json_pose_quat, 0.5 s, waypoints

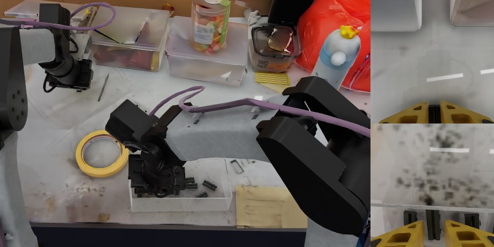R 214 48 19, 15 17 -97, 7 -98 -16, 16. L 493 229 13, 43 -6 -90, -13 -99 0, 9. Camera -119 -1 707, 58 -2 -82, -2 -100 2
{"right": {"position": [0.214, 0.048, 0.019], "rotation": [0.083, -0.993, -0.027, -0.075], "gripper": 0.016}, "left": {"position": [0.493, 0.229, 0.013], "rotation": [0.017, 0.972, -0.064, 0.224], "gripper": 0.009}}

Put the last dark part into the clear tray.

{"right": {"position": [0.207, 0.039, 0.067], "rotation": [0.083, -0.993, -0.025, -0.075]}, "left": {"position": [0.483, 0.229, 0.020], "rotation": [0.017, 0.976, -0.064, 0.209], "gripper": 0.000}}
